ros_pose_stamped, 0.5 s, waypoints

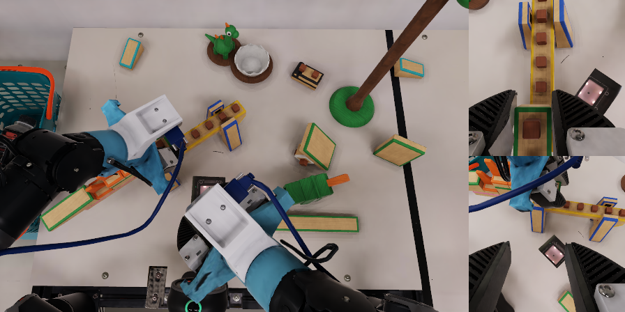R 175 19 224, 49 51 -71, 72 -70 0, 49. L 306 100 130, 39 -34 -86, -80 -58 -14, 31. Camera 117 -22 690, 28 1 -96, 1 -100 0
right_pose: {position: {x: 0.1746, y: 0.0190, z: 0.2239}, orientation: {x: -0.851, y: -0.359, z: -0.353, w: 0.150}}
right_gripper: {position: 0.0494}
left_pose: {position: {x: 0.3061, y: 0.1001, z: 0.1304}, orientation: {x: 0.848, y: -0.456, z: 0.262, w: 0.059}}
left_gripper: {position: 0.0312}

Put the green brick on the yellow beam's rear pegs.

right_pose: {position: {x: 0.1745, y: 0.0192, z: 0.2239}, orientation: {x: -0.851, y: -0.359, z: -0.353, w: 0.150}}
right_gripper: {position: 0.0504}
left_pose: {position: {x: 0.3062, y: 0.0999, z: 0.1248}, orientation: {x: 0.850, y: -0.456, z: 0.257, w: 0.062}}
left_gripper: {position: 0.0000}
